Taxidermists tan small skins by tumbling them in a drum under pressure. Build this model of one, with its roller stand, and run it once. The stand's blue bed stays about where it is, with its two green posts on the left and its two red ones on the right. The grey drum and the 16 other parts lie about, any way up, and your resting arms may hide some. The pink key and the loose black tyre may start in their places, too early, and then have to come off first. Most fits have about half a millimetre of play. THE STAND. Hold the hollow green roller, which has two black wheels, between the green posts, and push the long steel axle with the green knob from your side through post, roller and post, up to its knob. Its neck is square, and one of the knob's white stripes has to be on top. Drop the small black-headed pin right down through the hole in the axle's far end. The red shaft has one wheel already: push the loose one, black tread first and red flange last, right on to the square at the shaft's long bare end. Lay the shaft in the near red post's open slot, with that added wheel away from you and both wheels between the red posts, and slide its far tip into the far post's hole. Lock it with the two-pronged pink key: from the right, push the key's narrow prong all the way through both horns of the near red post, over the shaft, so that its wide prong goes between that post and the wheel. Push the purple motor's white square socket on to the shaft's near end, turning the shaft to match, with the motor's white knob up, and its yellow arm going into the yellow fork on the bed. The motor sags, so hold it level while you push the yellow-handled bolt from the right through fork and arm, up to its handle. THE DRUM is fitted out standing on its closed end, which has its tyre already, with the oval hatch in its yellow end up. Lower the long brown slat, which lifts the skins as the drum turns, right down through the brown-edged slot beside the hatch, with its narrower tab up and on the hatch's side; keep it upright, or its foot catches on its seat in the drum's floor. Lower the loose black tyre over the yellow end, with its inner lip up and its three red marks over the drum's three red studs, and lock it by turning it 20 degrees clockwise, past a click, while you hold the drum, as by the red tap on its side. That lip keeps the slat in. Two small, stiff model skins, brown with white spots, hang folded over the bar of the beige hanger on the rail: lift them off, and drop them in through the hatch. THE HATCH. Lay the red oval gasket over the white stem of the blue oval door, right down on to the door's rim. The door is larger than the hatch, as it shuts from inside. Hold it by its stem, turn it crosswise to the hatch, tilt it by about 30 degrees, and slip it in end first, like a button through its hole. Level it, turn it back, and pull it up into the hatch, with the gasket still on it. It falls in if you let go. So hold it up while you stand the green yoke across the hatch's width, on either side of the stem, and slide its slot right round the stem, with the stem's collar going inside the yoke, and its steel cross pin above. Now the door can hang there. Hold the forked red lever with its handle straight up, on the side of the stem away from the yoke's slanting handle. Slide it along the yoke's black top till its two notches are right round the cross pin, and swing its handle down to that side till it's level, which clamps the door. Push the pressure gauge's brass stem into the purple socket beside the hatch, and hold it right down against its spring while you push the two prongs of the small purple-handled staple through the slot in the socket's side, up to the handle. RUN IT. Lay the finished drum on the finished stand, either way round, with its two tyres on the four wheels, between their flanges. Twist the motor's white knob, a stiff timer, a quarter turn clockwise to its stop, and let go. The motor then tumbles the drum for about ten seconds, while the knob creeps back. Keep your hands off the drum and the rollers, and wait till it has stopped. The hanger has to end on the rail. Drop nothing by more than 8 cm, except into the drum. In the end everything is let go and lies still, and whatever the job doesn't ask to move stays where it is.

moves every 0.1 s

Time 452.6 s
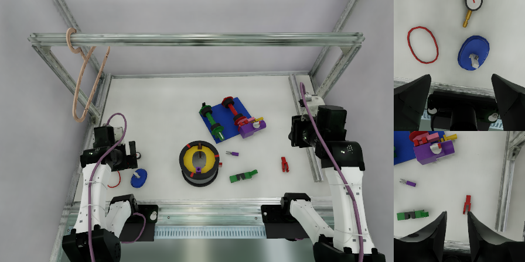C559 R579674356492567574599499511030 L417711340491592538598501521084

L456508460481486495500
L463507477489489495500
L465507493494491496500
L468512515500496499500
